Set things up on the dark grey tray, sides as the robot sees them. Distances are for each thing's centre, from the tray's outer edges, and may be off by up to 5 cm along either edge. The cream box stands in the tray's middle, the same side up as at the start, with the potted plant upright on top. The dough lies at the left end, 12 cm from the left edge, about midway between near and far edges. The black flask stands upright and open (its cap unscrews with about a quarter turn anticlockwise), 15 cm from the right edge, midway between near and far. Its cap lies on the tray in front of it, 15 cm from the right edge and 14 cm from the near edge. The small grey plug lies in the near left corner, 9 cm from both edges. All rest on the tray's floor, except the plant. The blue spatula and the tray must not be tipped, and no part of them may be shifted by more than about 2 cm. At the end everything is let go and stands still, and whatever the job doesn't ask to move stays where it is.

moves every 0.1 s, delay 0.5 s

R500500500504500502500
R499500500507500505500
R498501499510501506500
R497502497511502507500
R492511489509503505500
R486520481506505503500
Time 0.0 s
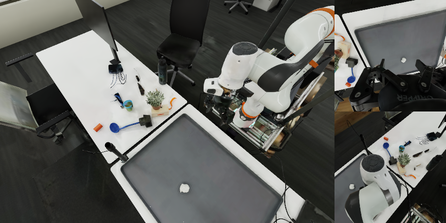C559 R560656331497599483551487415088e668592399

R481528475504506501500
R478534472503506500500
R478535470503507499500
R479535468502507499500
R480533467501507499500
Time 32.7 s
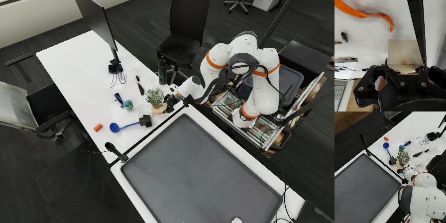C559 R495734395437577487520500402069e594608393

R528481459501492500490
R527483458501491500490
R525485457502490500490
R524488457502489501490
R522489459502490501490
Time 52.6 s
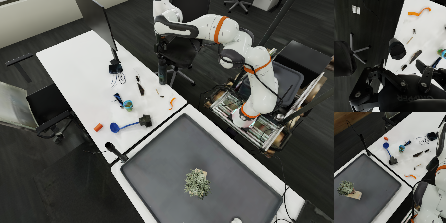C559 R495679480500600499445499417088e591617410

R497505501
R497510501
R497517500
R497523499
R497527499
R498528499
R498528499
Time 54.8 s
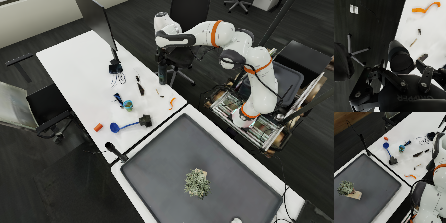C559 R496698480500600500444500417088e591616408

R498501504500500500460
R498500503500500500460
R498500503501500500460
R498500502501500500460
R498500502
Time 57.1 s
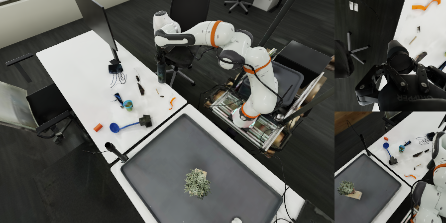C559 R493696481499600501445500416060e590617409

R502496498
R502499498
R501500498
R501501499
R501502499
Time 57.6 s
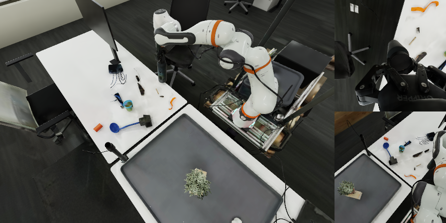C559 R494693480500600500444500417060e591617409

R501496496
R501491494
R502480476500501500490
R502470459500503500490
R503470447500503500490
R505474442499503500490
R508481443499503500490
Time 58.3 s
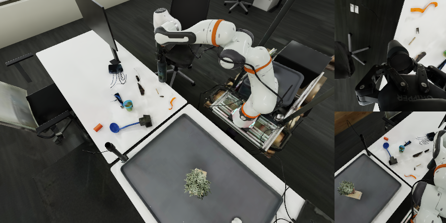C559 R494692480500600500444500417060e592615408

R510491461
R510495464500503500490
R509496463500503500490
R506495458500503501490
R504493452501503501490
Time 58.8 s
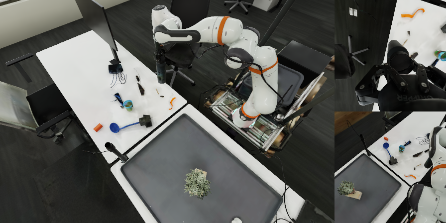C559 R493682464500600500441500419060e595609401

R503492450501503502490
R504493451501503502490
R505494452501503502490
R505496452501503502490
R505496454501503503490
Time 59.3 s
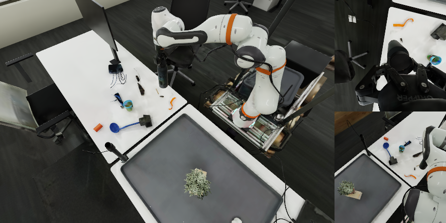C559 R496679450502600499438500421060e601602395

R504497453501502503490
R505498453501502503490
R505498454500502502490
R504499453500502502490
R504499454500502503490
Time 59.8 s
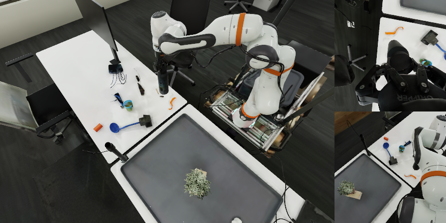C559 R497676431502600500436501423060e607597388

R503500455501502503490
R504500454501502503490
R504501453501502503490
R503501454500502503490
R503501455500502503490
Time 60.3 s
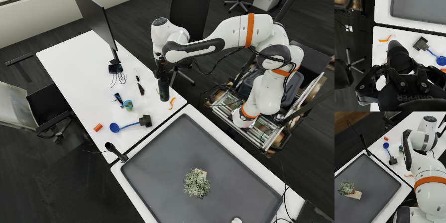C559 R498675413502600499434501425060e613594384

R503502456
R503502456
R503502455500502502490
R502503454
R502503454500502502490
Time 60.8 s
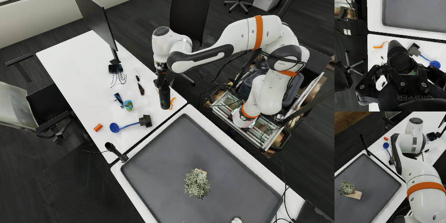C559 R500675394502600500433501426060e617592380

R502504454500502503490
R501504455500502503490
R502504455500502503490
R502504455500502503490
R501504455500502502490
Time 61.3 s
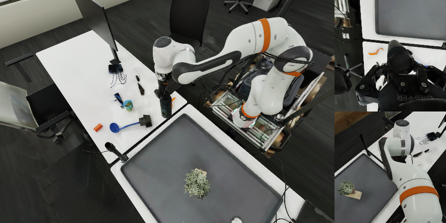C559 R502675377502600500431502427060e620591377

R501505455500502502490
R500505454500502502490
R499507454500503502490
R498508454499503502490
R497510453499503502490
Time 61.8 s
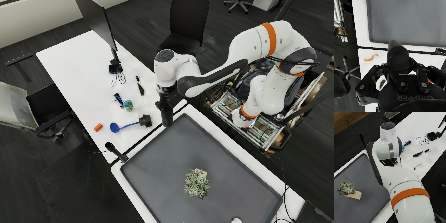C559 R504677359502600500430502429060e621591374

R496512453499503502490
R495513453499503502490
R494514453499503502490
R493514453499502502490
R492515457499502501490
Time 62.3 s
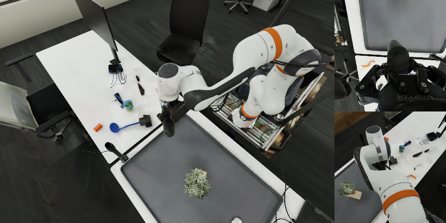C559 R507678341502600501428502431060e621591371

R490516460
R488512472
R486515478498502501490
R486516483498502501490
R487514486
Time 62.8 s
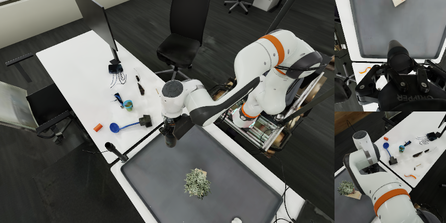C559 R510682325501600502426502432060e619592368

R488515489
R489515491
R489514492
R490512493
R491512494
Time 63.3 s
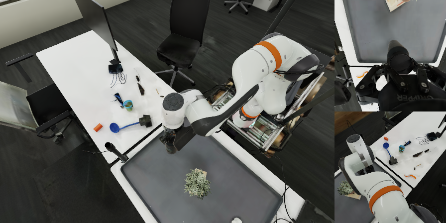C559 R510687318501600501425502434060e616593366

R492513494
R493513494
R493513495
R494512495
R494509495
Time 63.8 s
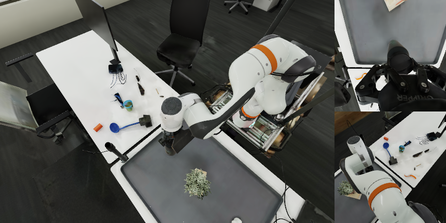C559 R509690317502600501425502434060e614594365

R494507495
R494505495
R494504495
R494504495
R495504496
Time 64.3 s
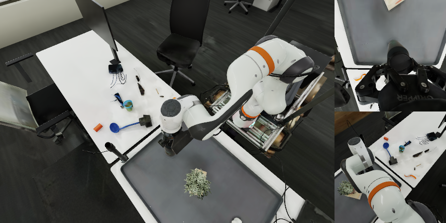C559 R508693317502600501425502434060e613595365

R497504497
R498502499
hold
hold
hold
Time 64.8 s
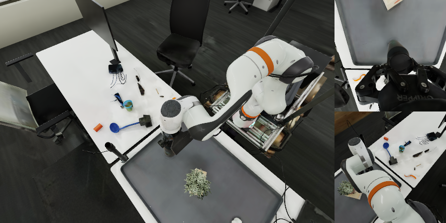C559 R507694316500600501425501434060e612595365

hold
hold
hold
hold
hold
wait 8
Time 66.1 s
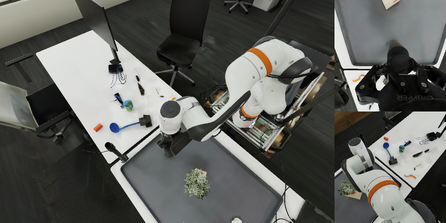C559 R507695316500600500425500434060e612595365

R501501500
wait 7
R501514500
R501516500
R501517500
R499513499
R499513500500482501490
R499513500500463501490
R499514500500448501490
R499516500500441501490
R498518500500438501490
R498519501500437501490
R498518501500436501490
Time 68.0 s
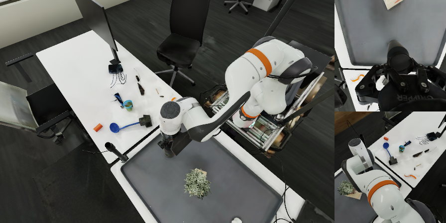C559 R507696316501600500434501425060e612595365

R499516500500435501490
R500516499500435500490
R500518500500435500490
R500520500501435500490
R500520500501435500490
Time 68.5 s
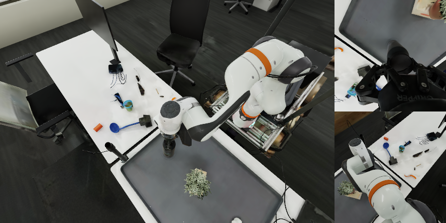C559 R507696316500600500502500400060e611595365

R500519500501435500490
R500518500501435500490
R500517500501435500490
R500519500501435500490
R500518500501435500490
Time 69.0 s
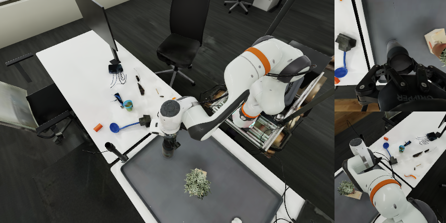C559 R507696316500600499573499432060e611595366

R500518502502435500490
R499518504502453499490e492504499
R499519505502471499490e492504498
R499518506502485499490
R499516505502492499490
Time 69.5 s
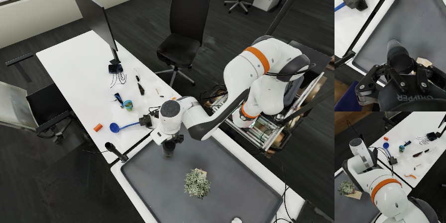C559 R507696315500600498600500505060e611596367

R500500500500500500490
R500500500500500500490
hold
hold
hold
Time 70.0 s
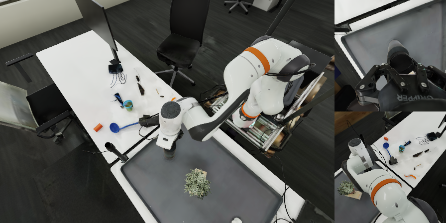C559 R507696314500600499591501541060e611596367

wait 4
R500497500
R500493500
R500484500
R500477500501500500490
R500477500
R500480499
R500488499
R500494499
hold
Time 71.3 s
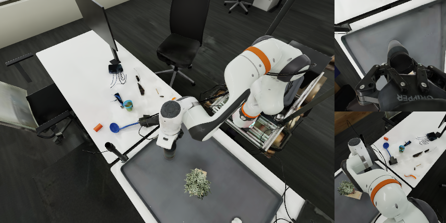C559 R507693315500600499591500541060e611595367

hold
hold
hold
hold
R502499503
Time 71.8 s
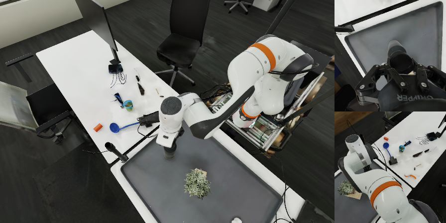C559 R508688315500600500591500541060e613594367

R506498506
R511496513500502500490
R516494520500503500490
R522494528501505500490
R526495534501507500490
R528499539501511501490
R530504541501514501490
R530515540501516501490
R528524537501516502490
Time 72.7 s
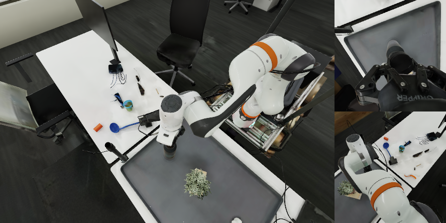C559 R510686317501600499592500538060e616593368

R525535530500515503490
R522541525500514503490
R520545520500512503490
R518545517500511503490
R517545515501511503490
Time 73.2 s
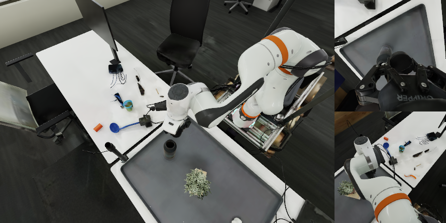C559 R518687330503600500597497524060e624590369

R516545514501511503490
R515546513501511503490
R514547513500511503490
R514548513500511502490
R513549513501511502490
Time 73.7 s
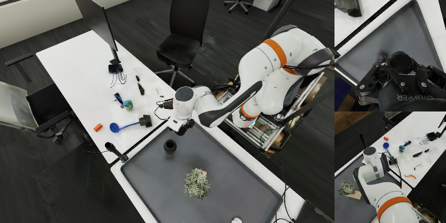C559 R525702336503600500599497510060e627589370

R514548513501511502490
R514548513501511502490
R514548514501511502490
R514548515502510503490
R512546514502508503490
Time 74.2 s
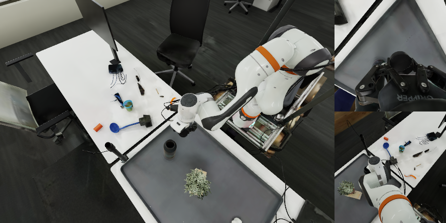C559 R531718339502600499600498496060e625589370

R510542511502506503490
R507533508501504502490
R504528506501503502490
R502524504
R501521503
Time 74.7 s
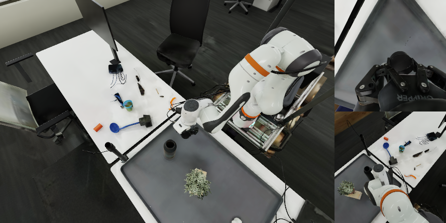C559 R536734343502600499598498482060e619591371

R501517502
R501515501
R501513501
R501513500
R500514500
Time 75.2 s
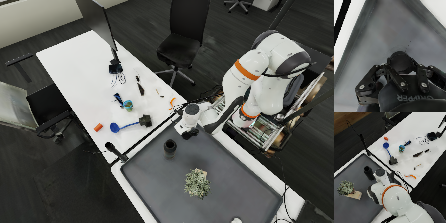C559 R538743344502600499597498477060e613594371

R500513500
R500513500
R500510499
R500508499
R500505499500499502528
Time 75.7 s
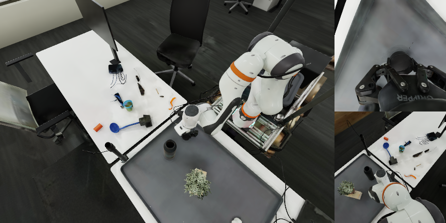C559 R538747345502600500597498477060e609596371

R499504499500499502528
R499504499500499502528
R499504499501499502521
R500504499501499502512
R501503500
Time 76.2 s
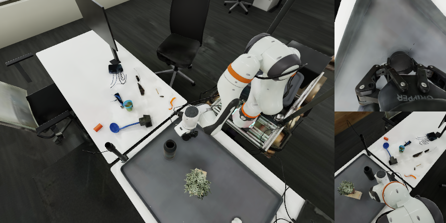C559 R538749345502600500597498477060e607597371

R502502500
R502501501
R502499501
hold
hold
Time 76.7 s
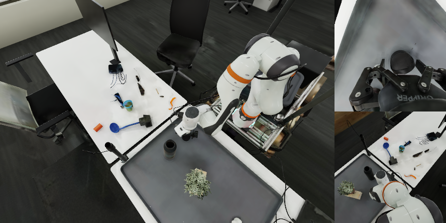C559 R537750345500600500597500477088e607597371

hold
hold
hold
hold
hold
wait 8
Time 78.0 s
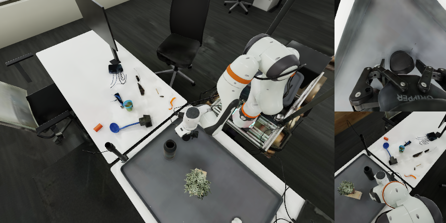C559 R538750345500600500597500478088e607597371

R500494500
R500486500
R500472500
R502461500
R502458501499501499500
R502459504499501499500
R499467514499505498500
R495475523499509498500
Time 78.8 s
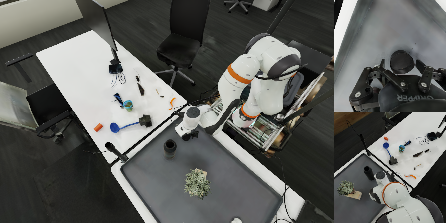C559 R537748345499600501597501477088e610596371

R490484531498514498500
R486489536498517498500
R483494538498520498500
R481495538498521498500
R478496537498522498500
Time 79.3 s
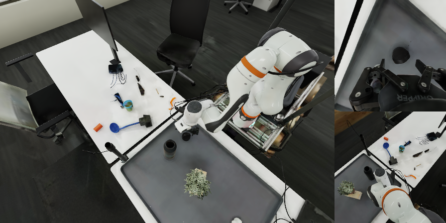C559 R536734347498600502596502471088e619591371

R477498537498522497500
R475500537497522497500
R474503537497522497500
R473505537497522497460
R472507537497522497460
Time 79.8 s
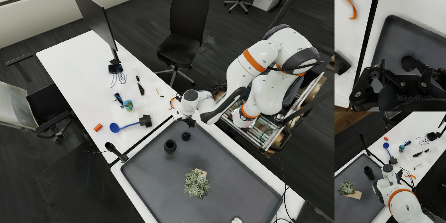C559 R531731363498600502587503450088e621590374

R472508537497522497460
R471508537497522497461
R471509537497522497471
R471509537497522498480
R471509538497522498490
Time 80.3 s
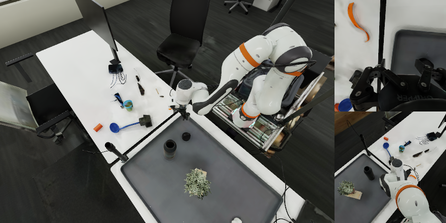C559 R524729379498600502570503428075e618591378

R471510538497522498500
R471510539497521497500
R471510539497521497500
R471510539496522498500
R471510539496522498500
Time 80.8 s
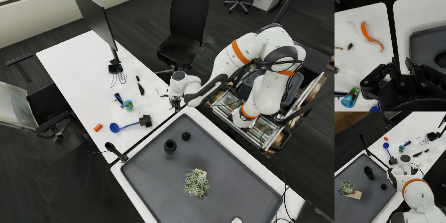C559 R516729394498600503548503412036e612594381

R471510540496522498500
R471510540497522498500
R471510540497522498500
R471510540497522498500
R472511538496522498500
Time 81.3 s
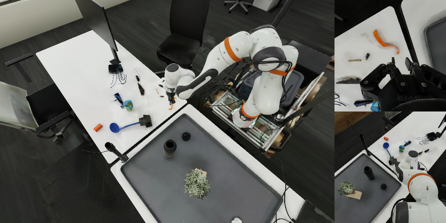C559 R509729410498600503522503403036e606598385

R473512535496520498500
R476512528496516498500
R479514523496513498500
R481515518496511498500
R484515515496510499500e478521506
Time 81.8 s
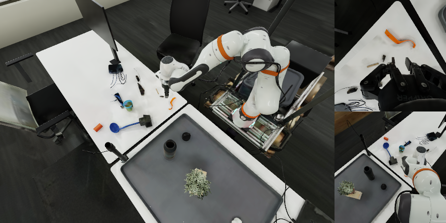C559 R502729425499600503495503400036e599602389

R486515512497508499500e480520505
R487514510497507498500
R489513505497505498500
R489515503497504498500
R490516503497503498500
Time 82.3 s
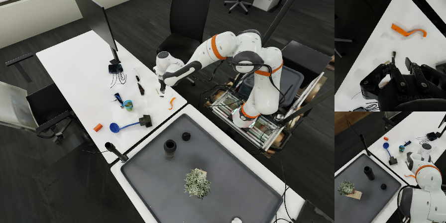C559 R497730435499600503478502403036e594607392

R491518503497503498500
R492517502497503498500
R493515501497502499500
R493513500497501499500
R494511499497501499500
